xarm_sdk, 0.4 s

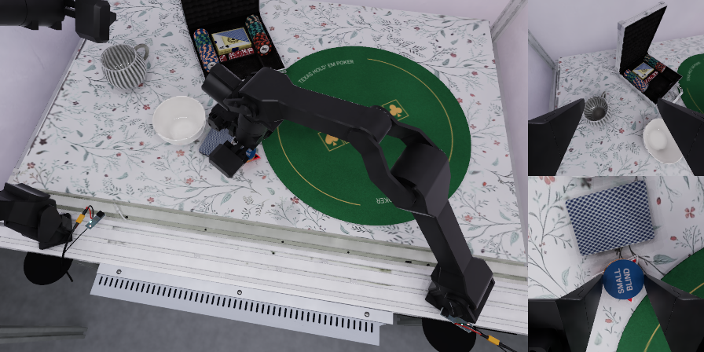R 241 39 29, 10 20 -98, 88 -48 -1, 47. L 340 321 275, 74 -18 -65, -23 -97 0, 86. Camera -112 -67 694, 40 7 -91, 16 -99 -1
right.set_servo_cartesian([241.2, 38.9, 28.6, -179.7, -12.7, 61.4])
right.set_gripper_position(464)
left.set_servo_cartesian([340.5, 320.8, 274.8, -179.8, -49.8, -13.7])
left.set_gripper_position(850)

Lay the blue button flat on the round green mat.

right.set_servo_cartesian([241.1, 39.3, 28.8, -179.7, -12.7, 61.4])
right.set_gripper_position(360)
left.set_servo_cartesian([340.5, 320.8, 274.9, -179.8, -49.7, -13.7])
